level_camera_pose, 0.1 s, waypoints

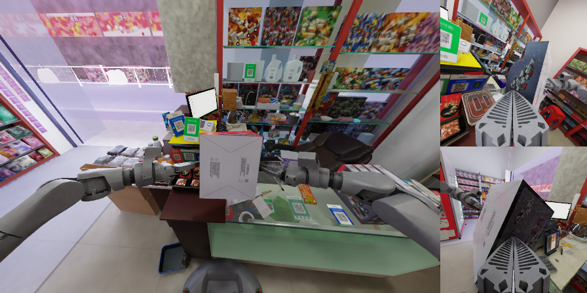R 179 393 404, -80 26 54, 53 -11 84, 0. L -97 390 407, 83 25 51, 56 -47 -68, 0. Base. Camera 743, 0 58 81, 100 -1 0
R545598351420526554553489584000 L476597352583525551556453432000 B500500500

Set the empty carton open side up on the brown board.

R541600350419525552545469584000 L472598350583525551556472422000
